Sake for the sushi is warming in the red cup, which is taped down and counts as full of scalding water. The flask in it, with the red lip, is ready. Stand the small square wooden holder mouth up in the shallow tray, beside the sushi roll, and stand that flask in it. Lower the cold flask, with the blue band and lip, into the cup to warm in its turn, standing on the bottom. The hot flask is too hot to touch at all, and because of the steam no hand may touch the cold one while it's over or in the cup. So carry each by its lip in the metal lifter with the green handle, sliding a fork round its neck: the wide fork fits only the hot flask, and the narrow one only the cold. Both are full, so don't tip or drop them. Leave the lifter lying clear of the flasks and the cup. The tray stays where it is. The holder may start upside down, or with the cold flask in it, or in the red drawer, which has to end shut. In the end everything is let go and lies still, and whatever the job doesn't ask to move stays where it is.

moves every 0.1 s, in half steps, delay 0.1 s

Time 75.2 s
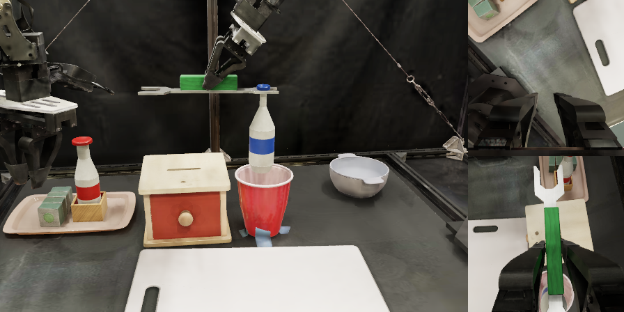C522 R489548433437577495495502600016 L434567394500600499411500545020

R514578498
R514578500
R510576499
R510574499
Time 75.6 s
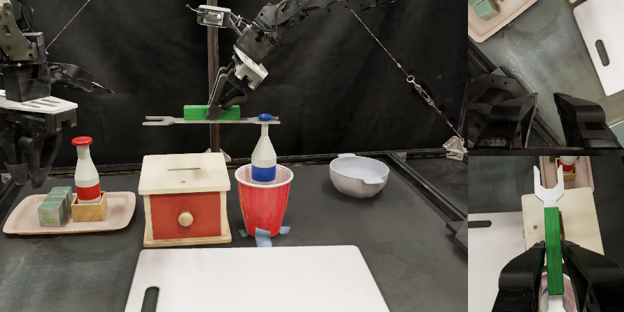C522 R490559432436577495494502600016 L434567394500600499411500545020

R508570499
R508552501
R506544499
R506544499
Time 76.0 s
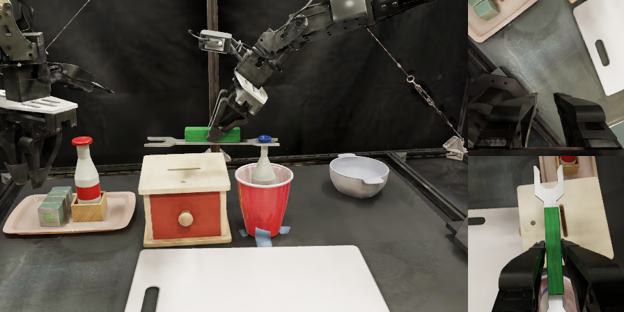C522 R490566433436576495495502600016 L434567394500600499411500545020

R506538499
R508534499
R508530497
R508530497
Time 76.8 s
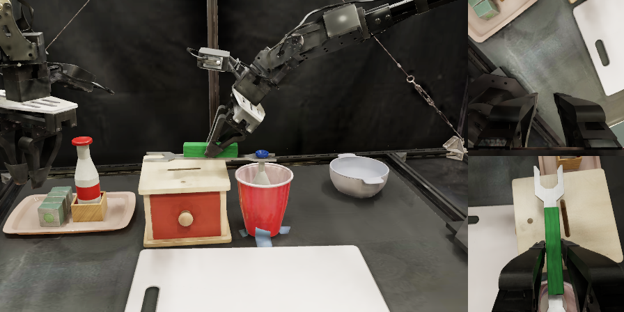C522 R489573433436576495495502600016 L434567394500600499411500545020

R508526499
R510522497
R510518497
R510516497
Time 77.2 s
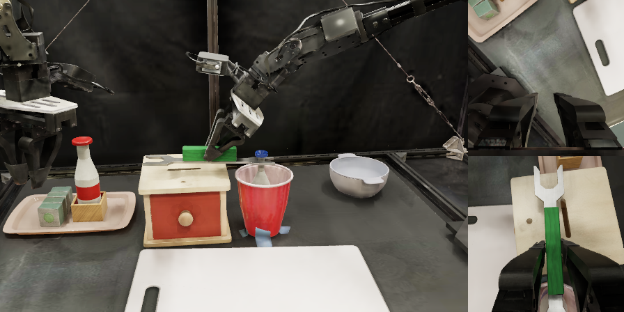C522 R489574433436576495495502600016 L434567394500600499411500545020

R510516497
R510516497
R508510497
R504506499
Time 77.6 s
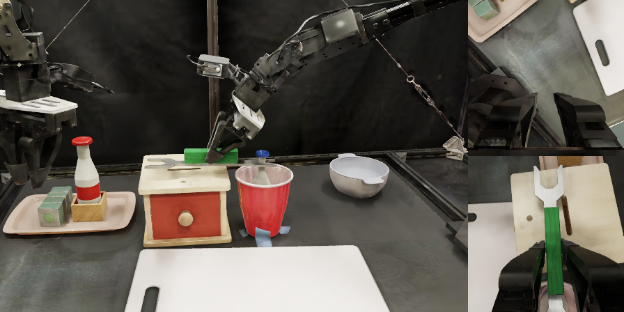C522 R490576433437577495494502600016 L434567394500600499411500545020

R502504498
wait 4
R498500502
R496500501
R488500501
R480498500
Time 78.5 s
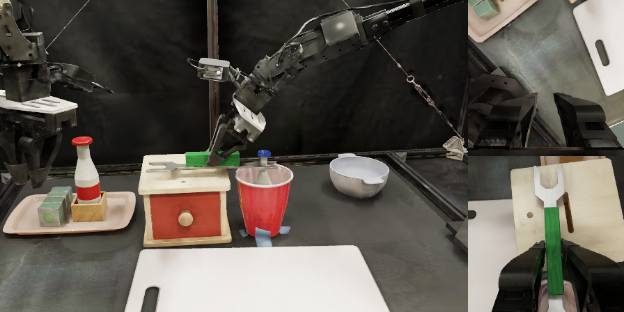C522 R490577432438578494494503600016 L434567394500600499411500545020

R470494500
R466490498
R458488501
R450486500
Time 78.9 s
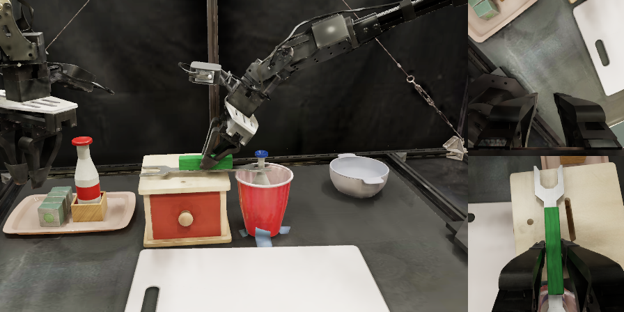C522 R486578432438578494494502600016 L434567394500600499411500545020

R444482493
R443478485
R456472464
R470466448
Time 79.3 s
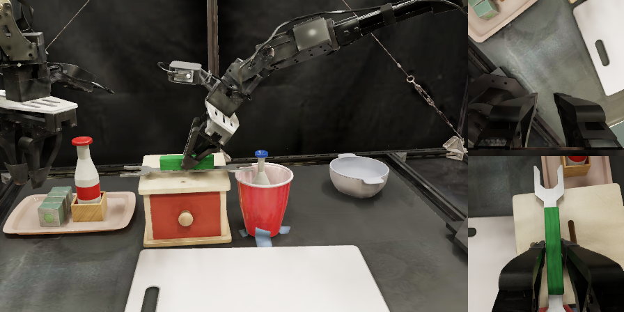C522 R478577430438579494494503600016 L434567394500600499411500545020

R490468430
R503474424
R511474431
R520474432501500506490
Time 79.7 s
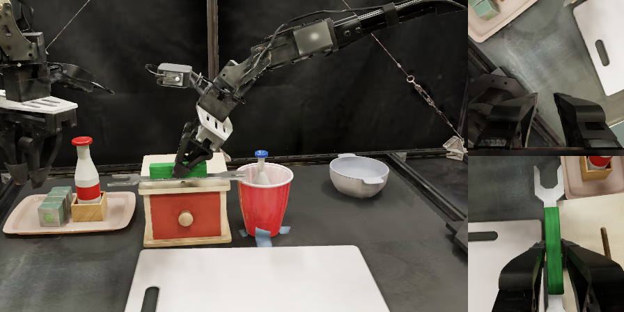C522 R478576417439579494494503600016 L434567394500600499411500545020

R524480432501500506490
R526484433501500506490
R530496433501500506490
R536508440
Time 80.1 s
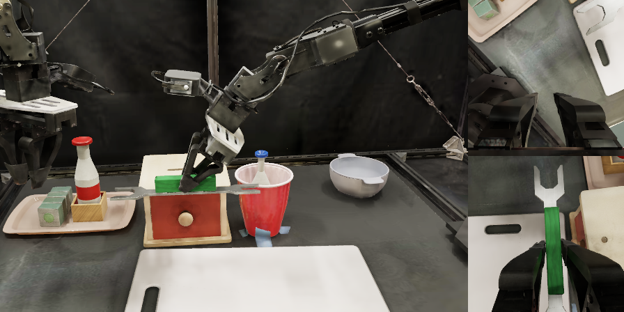C522 R484577403439579494494503600016 L434567394500600499411500545020

R530512451
R531522458
R535530462
R535532462
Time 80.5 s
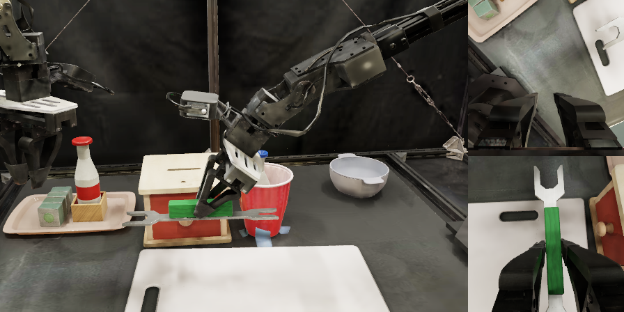C522 R490585395439579495495503600016 L434567394500600499411500545020

R532542468
R525548473
R519544480
R514550488
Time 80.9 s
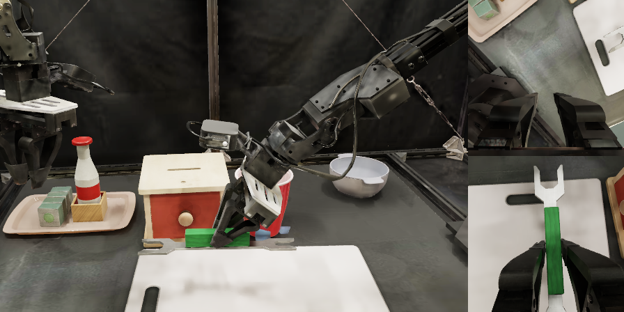C522 R495592391437578495495503600016 L434567394500600499411500545020

R509550495
R506546497
R504536497
R502528496
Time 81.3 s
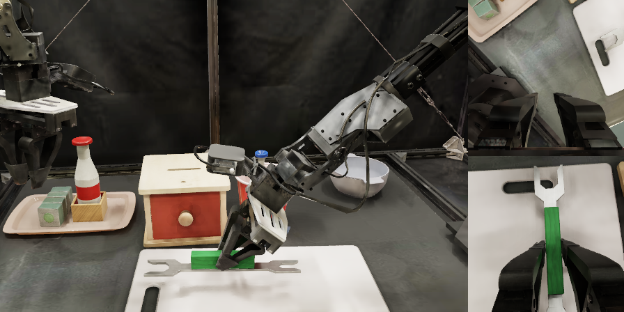C522 R496599390437577495496503600016 L434567394500600499411500545020

R500524496
R500522498
R500520498
R502520498
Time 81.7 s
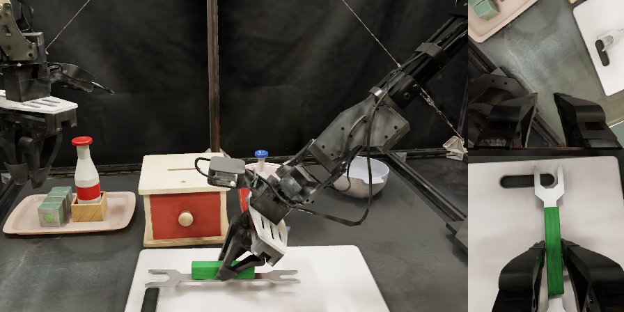C522 R496603390437577495495503600016 L434567394500600499411500545020

R502518498
R500518498
R500512498
R502508498
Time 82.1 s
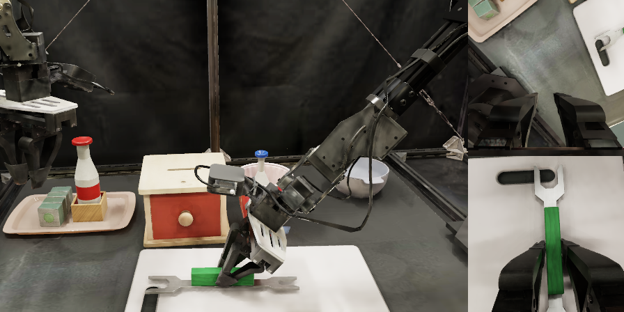C522 R495605390436577495495502600016 L434567394500600499411500545020

R502504498
R502504498
hold
R502504500
